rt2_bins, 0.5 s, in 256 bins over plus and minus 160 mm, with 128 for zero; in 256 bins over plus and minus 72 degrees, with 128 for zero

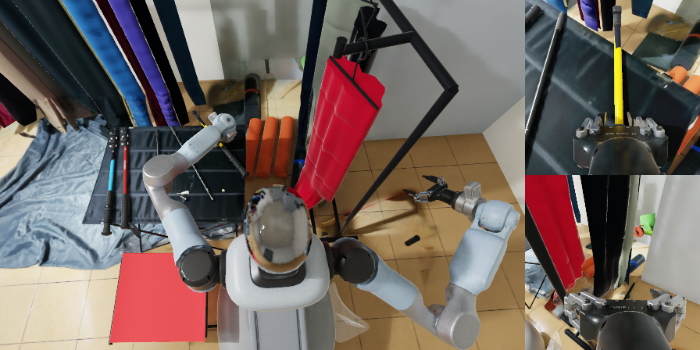R 306 -568 220, 70 39 -60, 49 -87 0, 104. L 680 219 23, 31 21 -93, 55 -84 0, 41. Camera -133 29 1232, 46 -1 -89, -7 -100 -2

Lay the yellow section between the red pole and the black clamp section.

0 128 128 128 128 128 128 0 127 128 126 128 128 128 255
